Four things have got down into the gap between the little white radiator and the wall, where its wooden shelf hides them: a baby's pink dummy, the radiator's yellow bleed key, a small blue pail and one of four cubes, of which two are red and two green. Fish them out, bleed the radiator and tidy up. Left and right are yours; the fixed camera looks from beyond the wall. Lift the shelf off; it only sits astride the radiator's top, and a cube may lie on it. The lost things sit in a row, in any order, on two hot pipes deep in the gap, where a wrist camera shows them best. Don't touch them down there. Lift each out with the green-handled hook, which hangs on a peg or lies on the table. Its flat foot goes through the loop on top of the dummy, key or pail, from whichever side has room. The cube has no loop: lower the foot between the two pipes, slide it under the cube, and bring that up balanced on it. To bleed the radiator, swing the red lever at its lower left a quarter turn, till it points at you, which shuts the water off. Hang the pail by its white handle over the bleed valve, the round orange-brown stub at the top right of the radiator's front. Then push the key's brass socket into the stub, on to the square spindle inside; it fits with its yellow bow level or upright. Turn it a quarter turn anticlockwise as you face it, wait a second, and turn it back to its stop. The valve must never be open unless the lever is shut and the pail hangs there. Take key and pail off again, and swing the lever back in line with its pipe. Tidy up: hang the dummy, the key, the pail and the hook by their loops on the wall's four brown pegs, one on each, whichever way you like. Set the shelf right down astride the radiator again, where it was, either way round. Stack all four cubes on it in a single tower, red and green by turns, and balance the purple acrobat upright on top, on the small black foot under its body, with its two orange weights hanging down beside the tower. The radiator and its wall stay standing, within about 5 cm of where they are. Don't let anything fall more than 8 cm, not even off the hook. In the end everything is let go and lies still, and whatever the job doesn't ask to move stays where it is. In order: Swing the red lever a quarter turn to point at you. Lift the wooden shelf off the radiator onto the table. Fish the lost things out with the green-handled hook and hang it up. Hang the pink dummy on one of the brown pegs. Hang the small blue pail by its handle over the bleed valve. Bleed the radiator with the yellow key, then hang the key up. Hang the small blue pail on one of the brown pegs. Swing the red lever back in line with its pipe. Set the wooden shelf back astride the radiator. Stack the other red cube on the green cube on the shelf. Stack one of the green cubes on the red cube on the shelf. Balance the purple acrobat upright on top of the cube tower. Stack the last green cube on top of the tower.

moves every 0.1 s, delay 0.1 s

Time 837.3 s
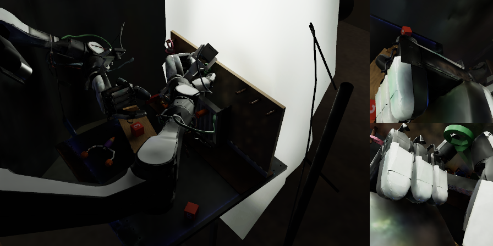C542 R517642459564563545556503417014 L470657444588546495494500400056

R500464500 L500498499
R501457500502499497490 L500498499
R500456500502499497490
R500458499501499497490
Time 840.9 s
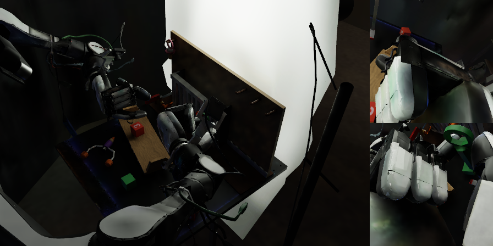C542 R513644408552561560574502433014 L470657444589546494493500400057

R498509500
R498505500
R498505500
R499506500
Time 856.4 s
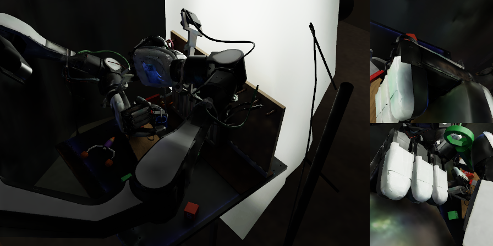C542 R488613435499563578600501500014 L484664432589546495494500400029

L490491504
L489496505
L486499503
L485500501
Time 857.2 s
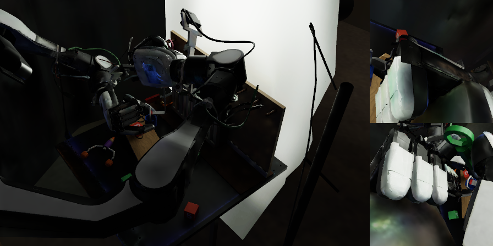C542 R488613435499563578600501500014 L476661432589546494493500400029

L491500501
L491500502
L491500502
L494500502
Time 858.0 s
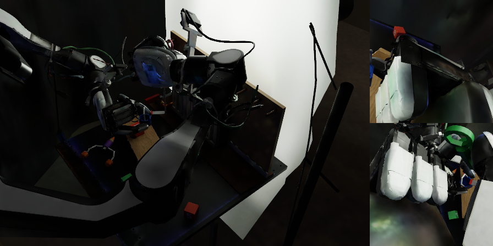C542 R488613435499563578600501500014 L472661432589546494493500400029

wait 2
R508491507501504500490
R516482514501508499490
R518484520502513499490 L514502499501493500490
R515491523502516499490 L527504499501486500490
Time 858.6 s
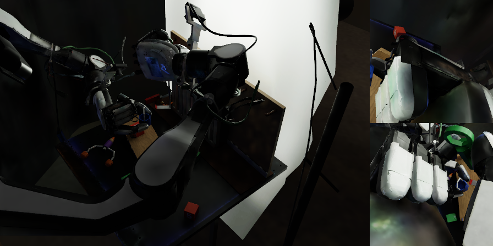C542 R492609438506562578600501492014 L473662433589546496495500400029

R511497525501517500490 L533506498501484500490
R508498526501516499490 L533507496501484500490
R508499526501516499490 L532508495501485500490
R508501526500516499490 L532509494500485500490
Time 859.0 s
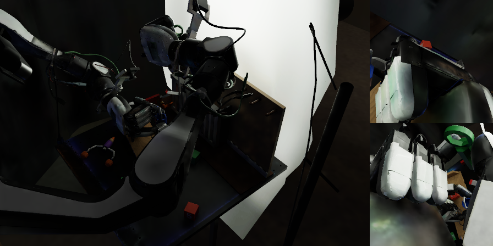C542 R498606448524560576595501469014 L484664435587546518519503402029

R508501525500517500490 L532509494500484500490
R508500525501517499490 L532509493500485501490
R503499516501509499490 L521507491500492501490
R502498516501508499490 L519505493500494500490
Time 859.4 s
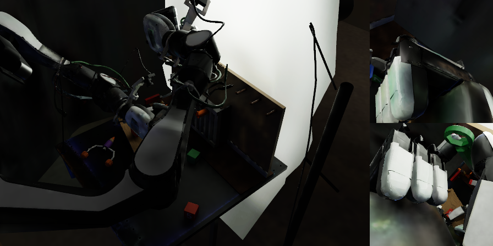C542 R502606457541560569586501448014 L495667436581546537539504408029

R506499516500510500490 L519505498500493500490
R507499517500511499490 L519505502500492500490
R504499515500509499490 L515503499500497500490
R502499513501507499490 L510502498
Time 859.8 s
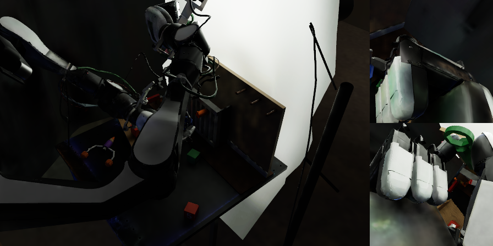C542 R505605462549560563578501438014 L502668436577545544548505412029

R502499510501505499490 L508501499
R502500508500505499490 L506501500
R503501507500505499490 L506500499
R502500507500504499490 L507500500
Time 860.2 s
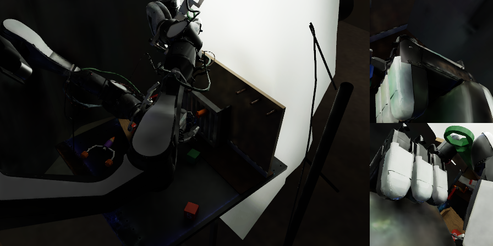C542 R506605466555559559573501431014 L504669437577546545548505412029

R501501506 L508500501
R501500504500502500490 L506500501
R500501502 L504499498
L502499497
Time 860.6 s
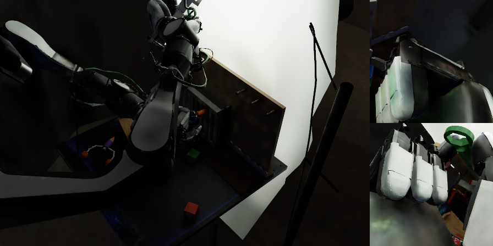C542 R507605468557559557570502429014 L506669439577545545548505412029

L501500497
L501500498
L501500498
L501500498
hold
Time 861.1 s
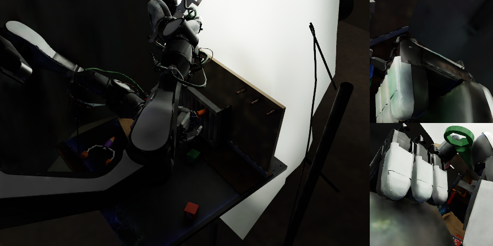C542 R507605468557559557570501428014 L506669438577545544548505412029

hold
hold
hold
L504499503499500500490
L508500506
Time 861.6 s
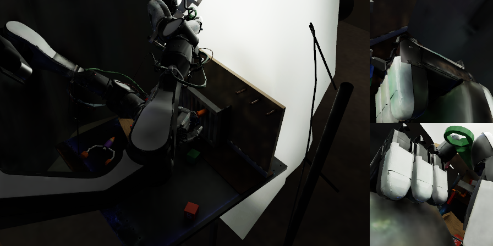C542 R507605468557559557570501428014 L506669438577546544547505412029

L507499505500500499490
L507500504
L507500503
L507500504
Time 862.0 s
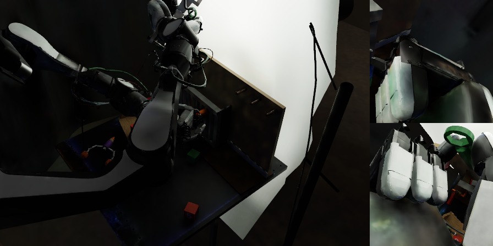C542 R507605468557559557570501428014 L509669440578545544547504412029

L506500503
L503503501
L500506499
L499508499
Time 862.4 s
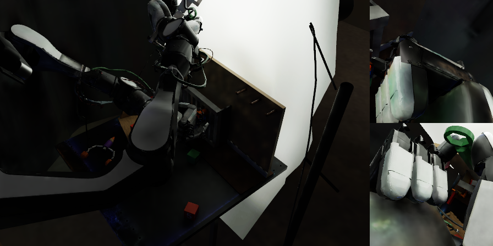C542 R507605468557559557570501428014 L511669441578545544547504412029

L499506499
L499503500
hold
hold
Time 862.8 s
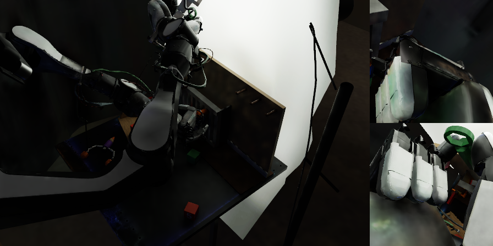C542 R507605468557559557570501428014 L511670441578545544547504412029

L500501500500500500516
L500501500500500500516
L500501500500500500513
L499501500500500501508
L499501500500500501506
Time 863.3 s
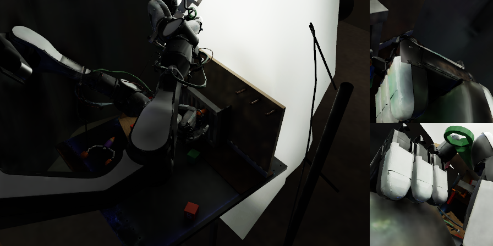C542 R507605468557559557570501428014 L511670441578545544547504412034

L500500501500500500505
hold
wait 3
L490500496
L481499493500499500500
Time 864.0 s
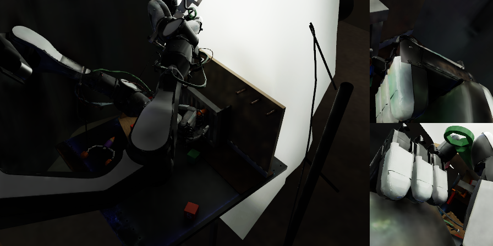C542 R507605468557559557570501428014 L510670441578545544547504412036

R505511502501501499490 L474499489500500501505
R509521504501503498490 L471499492499501501505
R507532502500504499490 L467492500498506500511
R504533499500504500490 L464485506496510500511
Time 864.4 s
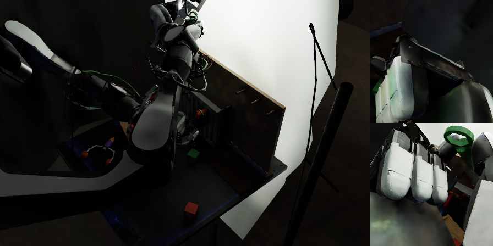C542 R509609469560557557568501427014 L502670435579546540544502410037

R502529497500503501490 L467481511496510499509
R498528498500502500490 L467480515497509499513
R497530499500503500490 L465481514497510499512
R497529499 L466482511497511499510
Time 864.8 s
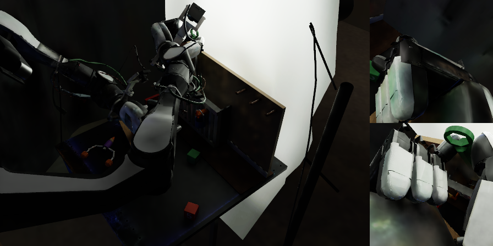C542 R509622468563555554565500424014 L488663436585547523528495404047

R497528499500502501490 L466482512496511499513
R497528499500502501490 L467481513496510499511
R497527499500503501490 L469483513497509499509
R497518500 L480489511499505499506
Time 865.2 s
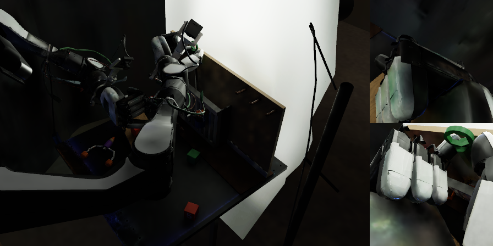C542 R509630468565554553563500422014 L477657437588547508514489402054

R497512500 L483491508499504500505
R498507501 L484492506499505500500
R499506500 L484492504499505499500
R499506500 L487493505499504500500
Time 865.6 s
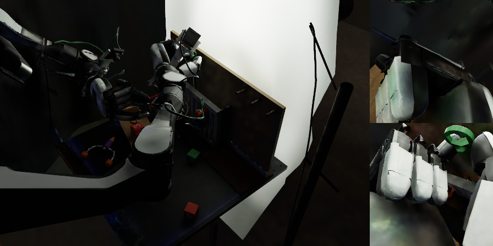C542 R508635468565555553562501422014 L470653439589546499506487401056

R501506500 L490495505499503500500
R501504500 L492495504499503500500
R500503500 L492496503
R500502500 L494497503
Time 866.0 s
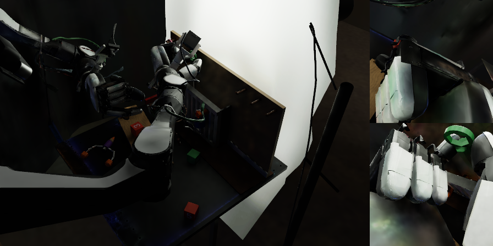C542 R508637468565555552562501421014 L467652440589546495502486401056

L494497503499502500500
L493497502
L495498501499502500500
L497499501
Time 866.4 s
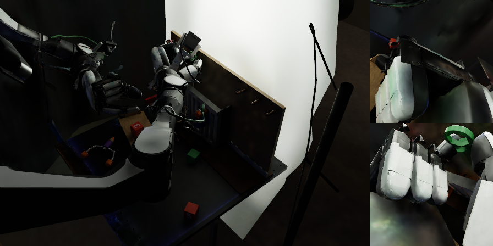C542 R508637468565555552562501421014 L465651441588546492499484401056

hold
hold
hold
R498498504
R496496507
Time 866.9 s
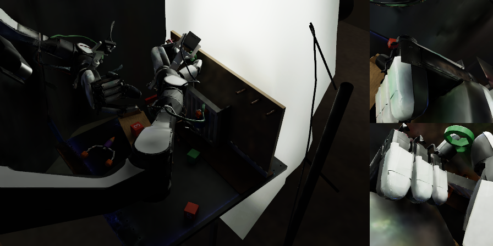C542 R508637468565555552562501421014 L465650441588546491499484401056

R493497509
R492497510
R492498510
R492499510
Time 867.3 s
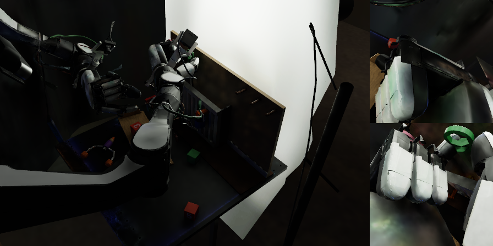C542 R506637471565555552562501422014 L464650441588546492499484401056

R492498510500500501490
R492498510
R496491506500498500490
R501485502500497500490
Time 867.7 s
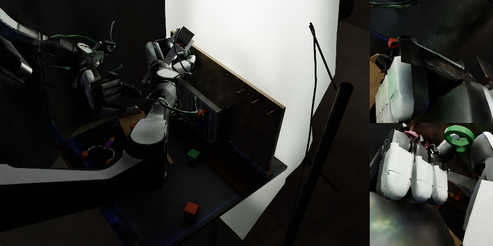C542 R503637475563557552563501422014 L464650441588546492499484401056

R504471501500496499490
R507464500500496499490
R506456501501495498490
R505455501501495499490
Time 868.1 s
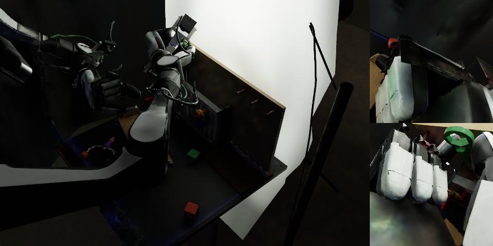C542 R503628475560559555567501426014 L464650441588546492499484401056

R503455502501495499490
R502455502500495499490
R502456502500495499490
R502455502500495499490
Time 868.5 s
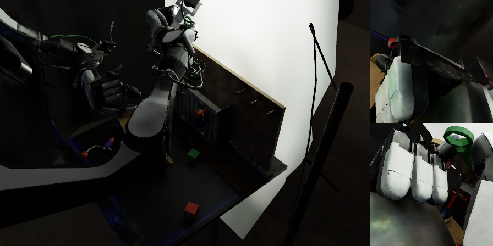C542 R504613475556559558572501430014 L464650441588546492499484401056

R501456502500496500490
R502456502500496500490
R494471489501492501490
R486486476500489502490
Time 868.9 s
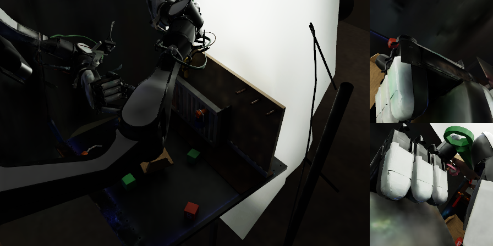C542 R505597475552560561576500435014 L464650441588546492499484401056

R489498477499492502490
R492501474499493501490
R488499470500491501490
R491497477500493501490
